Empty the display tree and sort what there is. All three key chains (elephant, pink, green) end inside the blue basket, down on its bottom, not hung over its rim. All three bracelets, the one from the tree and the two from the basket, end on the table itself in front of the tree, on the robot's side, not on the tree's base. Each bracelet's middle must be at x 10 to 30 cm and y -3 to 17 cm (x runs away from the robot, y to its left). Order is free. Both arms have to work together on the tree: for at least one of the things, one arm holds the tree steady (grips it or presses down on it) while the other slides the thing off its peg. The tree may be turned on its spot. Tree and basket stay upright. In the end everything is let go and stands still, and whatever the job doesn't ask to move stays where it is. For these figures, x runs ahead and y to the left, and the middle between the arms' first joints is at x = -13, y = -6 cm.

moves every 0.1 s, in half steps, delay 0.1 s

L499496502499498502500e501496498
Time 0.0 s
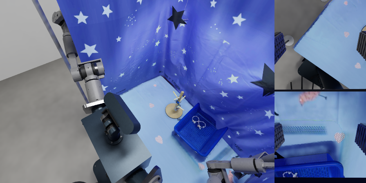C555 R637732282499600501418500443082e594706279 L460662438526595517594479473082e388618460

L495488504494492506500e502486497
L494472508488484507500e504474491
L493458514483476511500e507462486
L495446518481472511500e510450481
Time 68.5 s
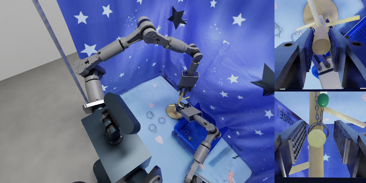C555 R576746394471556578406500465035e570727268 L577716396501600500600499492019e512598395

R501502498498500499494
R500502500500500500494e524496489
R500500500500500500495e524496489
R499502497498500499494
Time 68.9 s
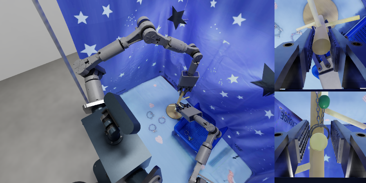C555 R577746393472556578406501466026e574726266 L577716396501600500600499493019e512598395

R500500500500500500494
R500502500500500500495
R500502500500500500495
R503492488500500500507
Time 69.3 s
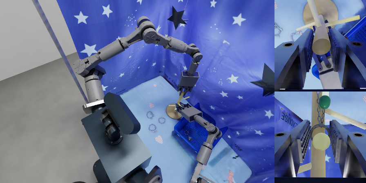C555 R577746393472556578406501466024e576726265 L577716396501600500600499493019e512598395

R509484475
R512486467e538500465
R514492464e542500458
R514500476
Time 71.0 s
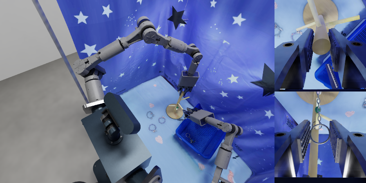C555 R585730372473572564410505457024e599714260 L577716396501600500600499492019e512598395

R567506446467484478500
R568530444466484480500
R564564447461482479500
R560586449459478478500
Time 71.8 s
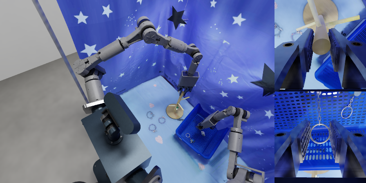C555 R608754353488598515425501434024e610694271 L577716396501600500600499492019e512598395

R479572517
R474566521
R477554521
R481548518
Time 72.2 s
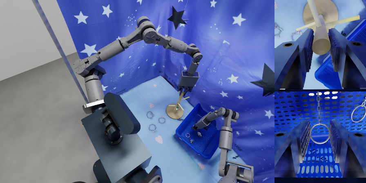C555 R604768357489598514425501434024e604698275 L577716396501600500600499492019e512598395

R486540510
R491534506
R495518504
R497506501
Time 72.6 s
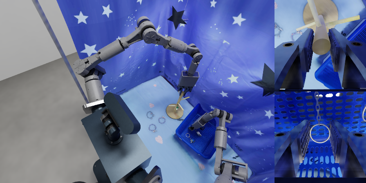C555 R602776360489598513425501433024e600700277 L577716396501600500600499492019e512598395

hold
hold
R500500500500500500518
R500500500500500500518
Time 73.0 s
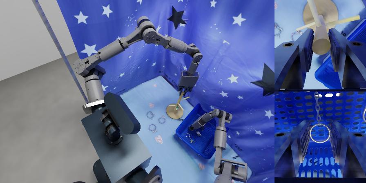C555 R602776360489598513425500433026e600700277 L577716396501600500600499492019e512598395

R500500500500500500514
hold
hold
hold
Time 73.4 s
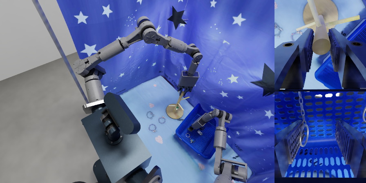C555 R602776360489598513425500433040e600700277 L577716396501600500600499492019e512598395

hold
R502480497
R503462495
R509434494504500501500
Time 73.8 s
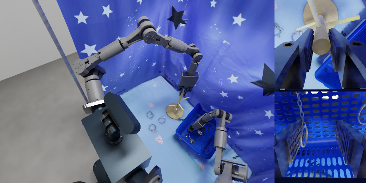C555 R602775358489599512426500433040e601700276 L577716396501600500600499492019e512598395

R513410492506502502500
R512396493509506504500
R506388499514506504500
R483394518522510507500
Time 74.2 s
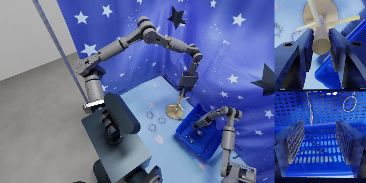C555 R603756356486598517424501435040e606697273 L577716396501600500600499492019e512598395

R460402538526514512500
R441416552529514514500
R431424560532516517500
R434448557536516522500e455560492
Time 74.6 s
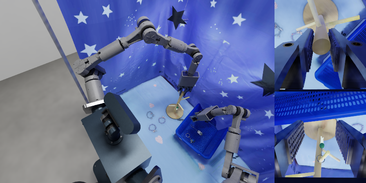C555 R594735366481590538417506444040e605699271 L577716396501600500600499492019e512598395

R444472552538518523500e443580477
R460508543540520526500
R469530537545520530500
R483542518533516527500
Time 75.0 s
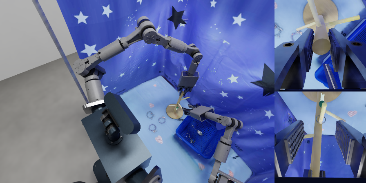C555 R583730378474569567409506458040e594715266 L577716396501600500600499492019e512598395

R489536509521510519500
R497518505511506509500
R498508499
hold
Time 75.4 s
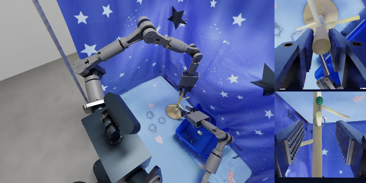C555 R581736379471557577406500465040e583727256 L577716396501600500600499492019e512598395

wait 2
R495506511
R493514522
R488524536
R484530547
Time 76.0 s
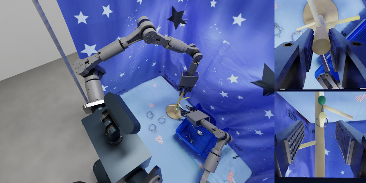C555 R581738383472556578406500466040e582727258 L577716396501600500600499492019e512598395

R482530546500502500500e502492516
R482528541e509490511
R490520527
R492514519
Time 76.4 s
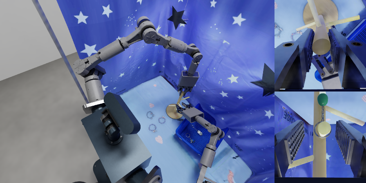C555 R578744391473556578406500467040e582725261 L577716396501600500600499492019e512598395

R496506509
Re511496498
Re511496498
hold
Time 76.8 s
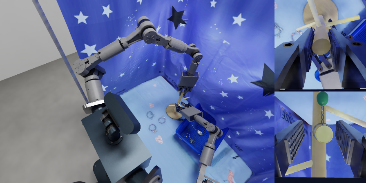C555 R577745393473556578406501466040e582725262 L577716396501600500600499492019e512598395

hold
hold
R500500500500500500495
R499500502500500500495
R499500502500500500490
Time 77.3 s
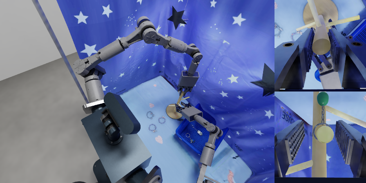C555 R577745393473556578406501466037e583724262 L577716396501600500600499492019e512598395

R500502500500500500490e520492492
R500500500500500500490e525490490
R503502499498500499490
R502500501500500500490
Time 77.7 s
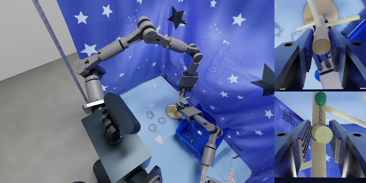C555 R577745394473556578406501466023e585723261 L577716396501600500600499492019e512598395

R500500500500500500495
R500502500500500500495
R500500500500500500495
R501492491500498500505e483510501
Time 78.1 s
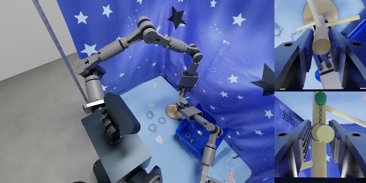C555 R577745394473556578406501466022e584724262 L577716396501600500600499492019e512598395

R508480469e443528506
R516482446e413538508
R520492451501504503500e426530504
R511500476e465514498
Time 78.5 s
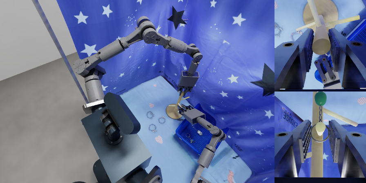C555 R579743386472557577406501465022e575727263 L577716396501600500600499493019e512598395

R501500496
hold
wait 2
R507496483500500500507
R513492466
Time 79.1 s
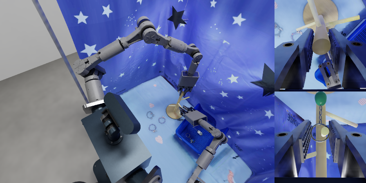C555 R581742384472556578406500466022e572729262 L577716396501600500600499492019e512598395

R517486461e541504455
R515482462e551500452
R512466474
R504446491
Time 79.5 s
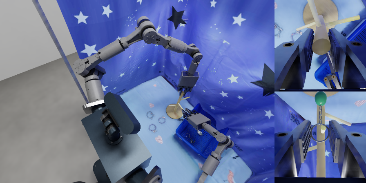C555 R583739376472556578406500466022e579729256 L577716396501600500600499493019e512598395

R516452491496498495500
R528466487492498494500e558466507
R555482474481496490500e583446512
R578492463471492483500
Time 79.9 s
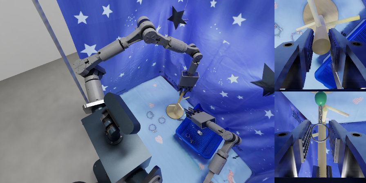C555 R587731373473561574407501465022e588723258 L577716396501600500600499493019e512598395

R595492458463492480500
R603494453459492478500
R589516460461492479500
R571540468463492480500
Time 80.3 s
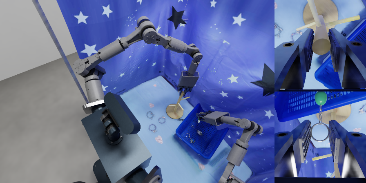C555 R606731364479583552409503459022e605706264 L577716396501600500600499493019e512598395

R553574475460488481500
R544600477456488480500
R527608489464492486500
R514606500475494491500
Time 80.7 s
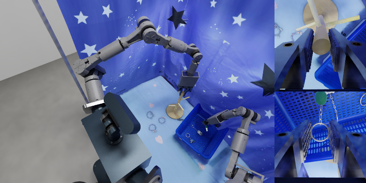C555 R618749358489597524413502451022e609694272 L577716396501600500600499493019e512598395

R496596514486496496500
R481582526
R477564528
R483554522
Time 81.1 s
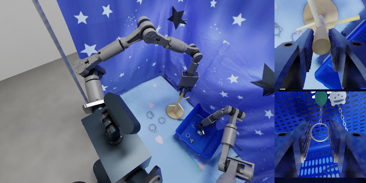C555 R617768362492599515414501449022e603694279 L577716396501600500600499492019e512598395

R486542517
R488536511
R494520506
R497506501
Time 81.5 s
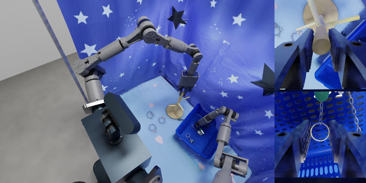C555 R615776365492599515414501449022e599694283 L577716396501600500600499492019e512598395

hold
hold
R500500500500500500522 L500500500500500500530
R500500500500500500522 L500500500500500500530
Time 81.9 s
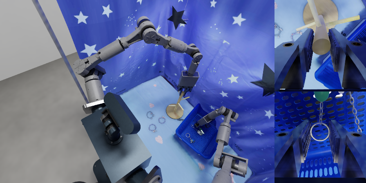C555 R615776365492599515414501449024e599694283 L577716396501600500600499492021e512598395

R500498500500500500518 L501500498500500500523
R500500500500500500505 L500500500500500500506
hold
hold
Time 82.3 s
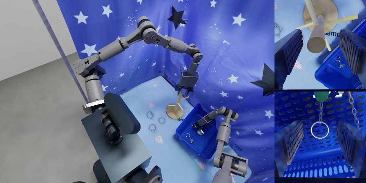C555 R615776365492599515414501449043e599694283 L577716396501600500600499492047e512597395

hold
R501484496 L501482498
R500468493 L502464501
R498446492 L502442501
R496430488 L502428501
R492412487 L504440501
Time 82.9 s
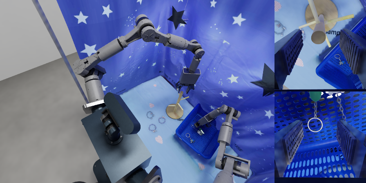C555 R614768363491599514414500448043e601694282 L576707396500600500600500492047e510595394

R489400488 L503458499
R490410493 L500478500
R492424494 L502494501
R493448496
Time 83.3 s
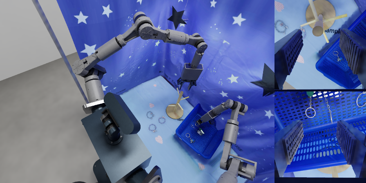C555 R611750360491599514414500448043e605690280 L577700396501600500600499492047e508592394

R497464498
R497484498
R501496498
hold
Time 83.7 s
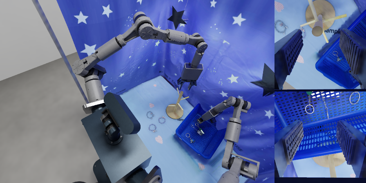C555 R610744360492599514415500448043e606688281 L577700396501600500600499492047e508592394

hold
hold
hold
hold
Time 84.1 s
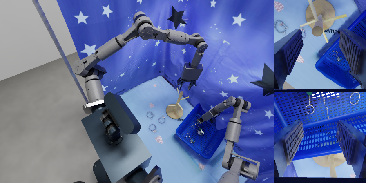C555 R610744360492599514415500448043e606688281 L577700396501600500600499492047e508592394

hold
hold
hold
hold
